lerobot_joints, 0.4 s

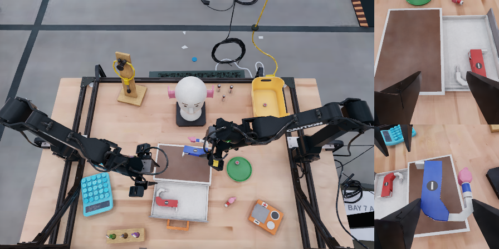R joints 4 83 53 -17 5 17, -11 -65 155, 5 69 -73, 97 -21 -13, 64. L joints -21 83 45 -15 -11 -13, -99 111 115, -3 -63 -78, -100 7 -2, 56. Camera -308 -17 1031, 40 2 -91, 1 -100 -1
{"right_j1.pos": 3.7, "right_j2.pos": 83.5, "right_j3.pos": 53.3, "right_j4.pos": -16.8, "right_j5.pos": 5.5, "right_j6.pos": 16.6, "right_grip.pos": 80, "left_j1.pos": -20.7, "left_j2.pos": 82.6, "left_j3.pos": 45.1, "left_j4.pos": -14.9, "left_j5.pos": -11.4, "left_j6.pos": -12.8, "left_grip.pos": 71}

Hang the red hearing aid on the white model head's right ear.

{"right_j1.pos": -1.0, "right_j2.pos": 78.7, "right_j3.pos": 59.3, "right_j4.pos": -28.1, "right_j5.pos": 1.7, "right_j6.pos": 20.7, "right_grip.pos": 29, "left_j1.pos": -29.8, "left_j2.pos": 86.3, "left_j3.pos": 39.8, "left_j4.pos": -4.9, "left_j5.pos": -17.6, "left_j6.pos": -19.5, "left_grip.pos": 86}
